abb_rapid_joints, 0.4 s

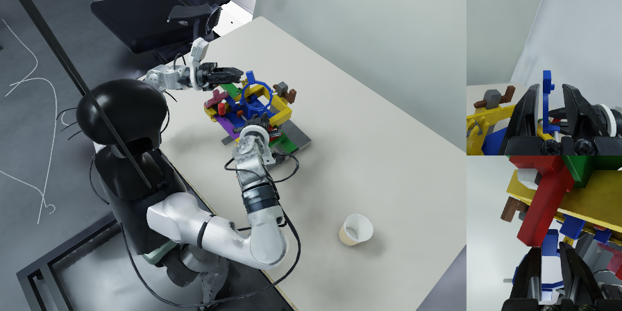R joints -85 -82 45 -37 -86 -40 18, 320 -50 262, 77 55 -34, -64 64 -41, 15. L joints -52 49 0 -25 -103 34 13, 311 34 341, 60 -76 23, -78 -50 38, 24. Camera -35 -357 824, 34 40 -85, 76 -65 0
T_ROB_R: MoveAbsJ [-84.9,-82.5,44.9,-36.5,-86.1,-40.3,18.0], vmax, fine, tool0;
T_ROB_R: g_MoveTo 15.3;
T_ROB_L: MoveAbsJ [-52.0,49.2,-0.4,-24.7,-102.6,34.4,13.3], vmax, fine, tool0;
T_ROB_L: g_MoveTo 23.8;

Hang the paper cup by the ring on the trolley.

T_ROB_R: MoveAbsJ [-85.0,-82.2,44.6,-36.4,-86.3,-40.3,18.2], vmax, fine, tool0;
T_ROB_R: g_MoveTo 0.0;
T_ROB_L: g_MoveTo 24.7;
